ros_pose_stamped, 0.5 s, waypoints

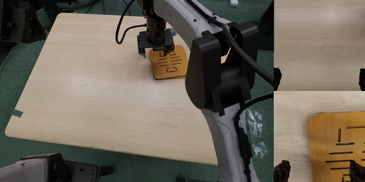R 437 -2 51, 5 -1 -100, 20 -98 2, 72. L 270 272 306, 45 -1 -89, -1 -100 0, 94. Camera 55 -12 547, 41 10 -91, 13 -99 -5
right_pose: {position: {x: 0.4367, y: -0.0018, z: 0.0505}, orientation: {x: 0.995, y: 0.102, z: 0.023, w: 0.006}}
right_gripper: {position: 0.0719}
left_pose: {position: {x: 0.2703, y: 0.2721, z: 0.3056}, orientation: {x: 0.973, y: -0.006, z: 0.230, w: 0.002}}
left_gripper: {position: 0.0940}

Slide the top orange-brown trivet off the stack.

right_pose: {position: {x: 0.4292, y: -0.0053, z: 0.0456}, orientation: {x: 0.995, y: 0.097, z: 0.005, w: 0.020}}
right_gripper: {position: 0.0715}
